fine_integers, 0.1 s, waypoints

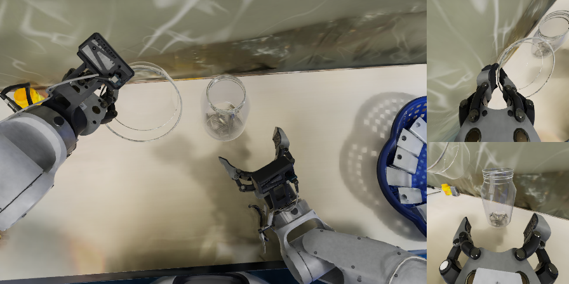R 421 -61 96, 87 50 1, 50 -87 0, 120. L 479 167 251, 75 -31 -58, -61 -67 -43, 2. Camera 233 3 797, 25 0 -97, 1 -100 0
42130,-6051,9638,-19235,-5088,-19334,11973,47901,16742,25126,-24270,12455,-13990,152

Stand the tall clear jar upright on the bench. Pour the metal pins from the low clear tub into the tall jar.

42131,-6039,9663,-19219,-5092,-19351,12060,47222,16958,20564,-26632,12579,-12003,0
